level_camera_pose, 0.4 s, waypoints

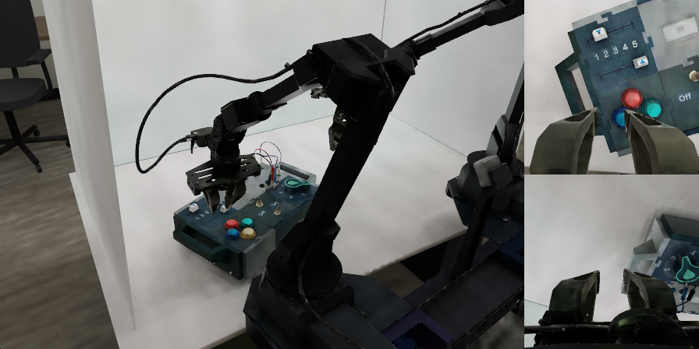R 188 498 953, -26 95 19, -50 4 -87, 27. L -88 512 700, -15 97 18, 85 3 53, 27. Camera 672, 0 53 85, 100 0 0
R547625488474595519450504413027 L478628425485597518585503553027

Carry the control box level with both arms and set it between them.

R538625488475595519446502416026 L472628423481597519578503563026
